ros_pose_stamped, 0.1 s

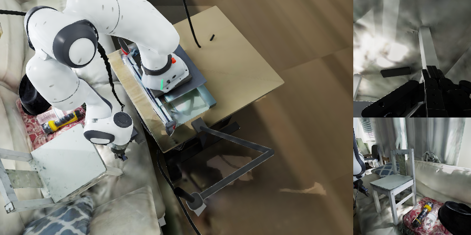R 343 195 205, 29 0 -96, -16 99 -5, 0. Camera 243 591 1358, -20 -34 -92, -86 51 0
pose: {position: {x: 0.3432, y: 0.1946, z: 0.2047}, orientation: {x: -0.081, y: 0.986, z: -0.014, w: 0.148}}
gripper: {position: 0.0002}

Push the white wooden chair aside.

pose: {position: {x: 0.3454, y: 0.2120, z: 0.1286}, orientation: {x: -0.086, y: 0.989, z: -0.011, w: 0.121}}
gripper: {position: 0.0003}
